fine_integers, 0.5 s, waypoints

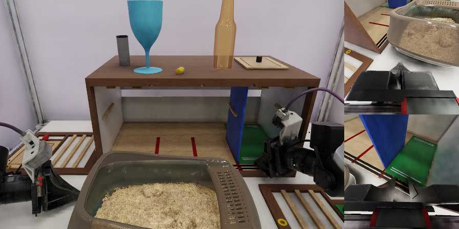R 417 -241 46, 86 44 -25, 47 -88 10, 39. L 285 240 30, 42 -89 -18, -91 -42 -6, 0. Camera -145 6 425, 92 2 -40, 2 -100 0
41747,-24064,4571,-22270,-6564,-17707,3850,28534,24013,2994,16682,-11273,14465,0

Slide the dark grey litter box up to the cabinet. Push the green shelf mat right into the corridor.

43343,-24184,3913,-22616,-6389,-17360,3825,27897,23188,2495,16707,-10702,14100,0
